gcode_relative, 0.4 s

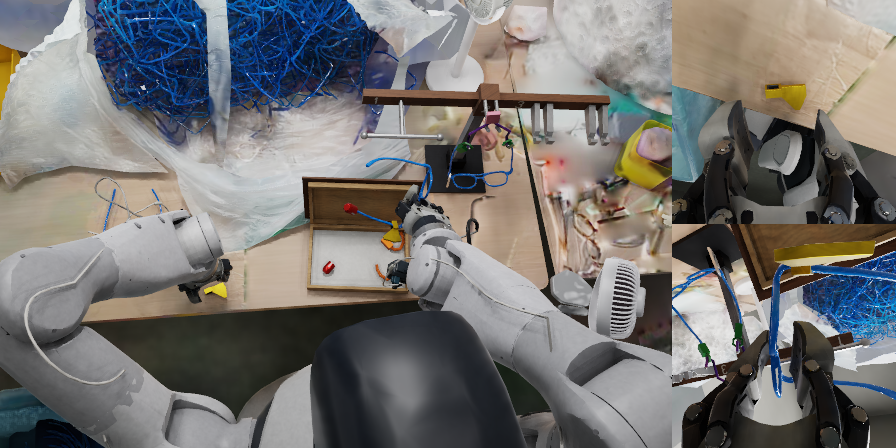R 423 -83 228, 74 8 -66, 17 93 31, 17. L 302 310 53, -2 6 -100, 48 -88 -6, 57. Camera 45 54 1144, 34 0 -94, 2 -100 0

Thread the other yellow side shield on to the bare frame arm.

T1 G91 G1 X0.0 Y0.0 Z0.0 A0.0 B0.0 C0.0 S0.0
T2 G91 G1 X0.0 Y0.8 Z-16.4 A0.0 B0.0 C0.0 S58.4
